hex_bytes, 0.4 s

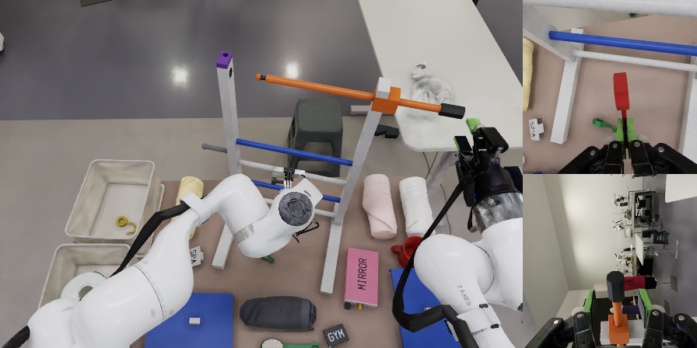R 412 628 513, -4 1 100, -1 100 -1, 53. L 58 1001 517, -2 90 44, 100 2 0, 5. Camera 1233, 0 84 55, 100 0 0

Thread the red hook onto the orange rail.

800800800800800800605B7B6F555E7C7B7C805FF7
